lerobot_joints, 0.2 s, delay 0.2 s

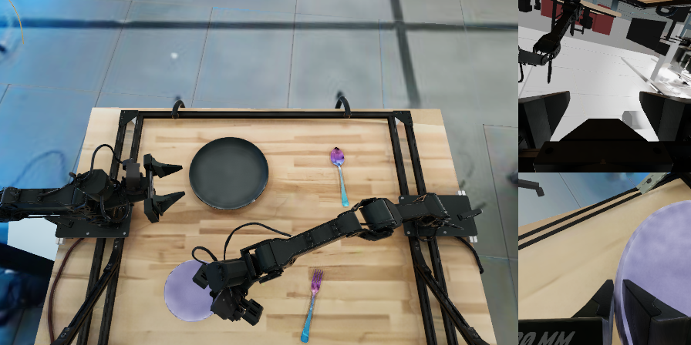R joints 19 144 124 -26 -15 -36, -254 133 88, -47 53 -71, 57 79 21, 7. L joints 7 1 2 2 -13 -14, 40 226 217, 23 -97 5, 94 21 -26, 80. Camera -295 26 1030, 40 0 -91, 0 -100 0
{"right_j1.pos": 19.3, "right_j2.pos": 143.5, "right_j3.pos": 123.7, "right_j4.pos": -26.4, "right_j5.pos": -15.3, "right_j6.pos": -36.0, "right_grip.pos": 8, "left_j1.pos": 6.8, "left_j2.pos": 0.6, "left_j3.pos": 2.0, "left_j4.pos": 2.0, "left_j5.pos": -13.1, "left_j6.pos": -13.9, "left_grip.pos": 100}

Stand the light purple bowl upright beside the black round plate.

{"right_j1.pos": 19.3, "right_j2.pos": 134.0, "right_j3.pos": 105.0, "right_j4.pos": -15.9, "right_j5.pos": -9.2, "right_j6.pos": -28.6, "right_grip.pos": 0, "left_j1.pos": 6.8, "left_j2.pos": 0.6, "left_j3.pos": 2.0, "left_j4.pos": 2.0, "left_j5.pos": -13.1, "left_j6.pos": -13.9, "left_grip.pos": 100}
